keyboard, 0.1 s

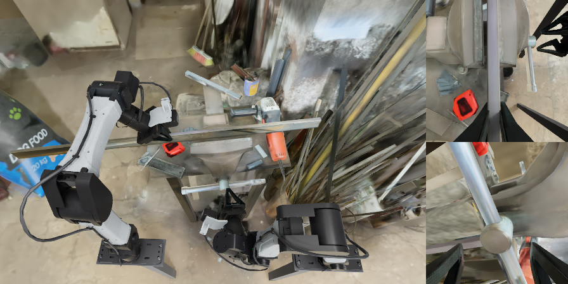R 35 838 286, -21 17 96, 28 -93 23, 67. L -141 662 420, 60 80 3, 8 -2 -100, 10. Camera 892, -1 86 52, 100 1 0

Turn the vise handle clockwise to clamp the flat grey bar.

R> d8 w9 e1 x1 L> f2 x10
